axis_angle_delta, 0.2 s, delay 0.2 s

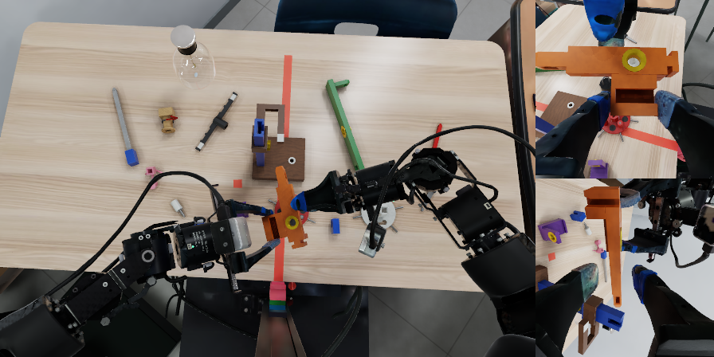R 222 -28 222, -24 89 -38, -14 36 92, 31. L 186 12 200, 28 -89 -37, -96 -28 -6, 40. Camera 143 19 762, 22 1 -98, 6 -100 0

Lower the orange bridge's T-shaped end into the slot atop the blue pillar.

right position: -0.4 1.1 -0.5; rotation: 0.51 0.82 -0.26 0.1; gripper: 3.0
left position: 0.0 0.0 0.0; rotation: 0.01 -0.72 0.69 0.1; gripper: 0.0
